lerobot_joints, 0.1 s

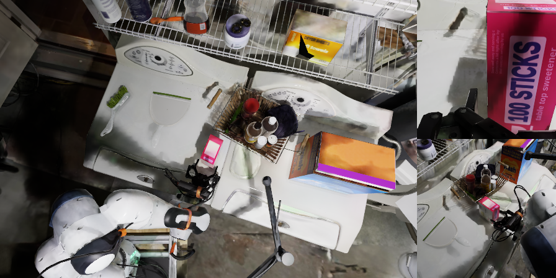R joints -12 26 -43 -148 146 105 23, 406 -408 51, 91 -36 -23, -36 -93 1, 84. Camera 259 -409 1210, 22 0 -98, -1 -100 0
{"j1.pos": -11.8, "j2.pos": 26.2, "j3.pos": -42.7, "j4.pos": -147.8, "j5.pos": 146.2, "j6.pos": 104.9, "j7.pos": 22.7, "grip.pos": 99}

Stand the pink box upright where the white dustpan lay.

{"j1.pos": -11.1, "j2.pos": 18.5, "j3.pos": -47.8, "j4.pos": -153.9, "j5.pos": 140.1, "j6.pos": 105.6, "j7.pos": 20.6, "grip.pos": 100}
